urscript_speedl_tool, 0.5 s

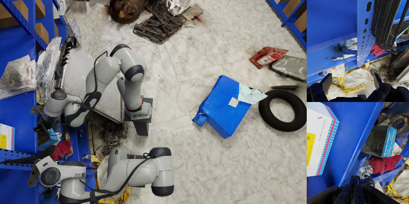R -673 1059 250, -56 74 -36, 49 65 58, 4. L -558 1063 16, -44 89 5, 8 -2 100, 87. Camera 1443, 0 92 39, 100 0 0

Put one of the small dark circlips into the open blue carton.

speedl(in_tool([0.081, 0.103, 0.091, 0.34, 0.23, 1.31]), a=5) # right
rq_move(254) # right
speedl(in_tool([0.000, 0.000, 0.000, 0.00, 0.00, 0.00]), a=5) # left
rq_move(1) # left
